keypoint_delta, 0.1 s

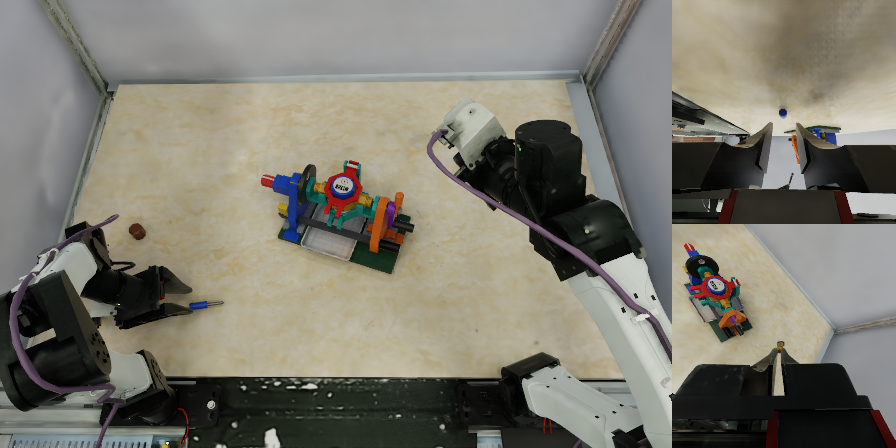R 183 644 453, -33 48 81, 71 -44 55, 7. L -319 917 352, 38 92 8, -18 -1 98, 37. Camera 953, -3 87 49, 100 4 0

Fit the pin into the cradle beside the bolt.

R500500500505497504495503496 L505511504497499502497501511
